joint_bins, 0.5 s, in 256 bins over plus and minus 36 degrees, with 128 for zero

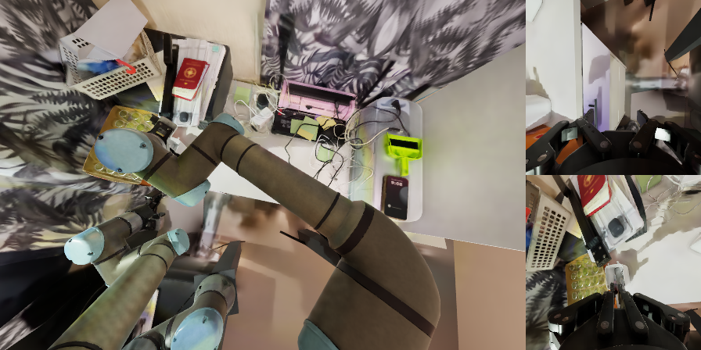R joints 134 -44 59 -134 -96 -98, 567 398 186, 41 26 -88, -52 -72 -46, 9. L joints 107 -72 144 -180 -103 -54, 387 498 -3, 35 -13 -93, -87 32 -37, 87. Camera 320 119 720, 18 -10 -98, -15 -99 7

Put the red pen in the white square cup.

127 136 129 119 129 126 0 128 128 128 128 128 128 254
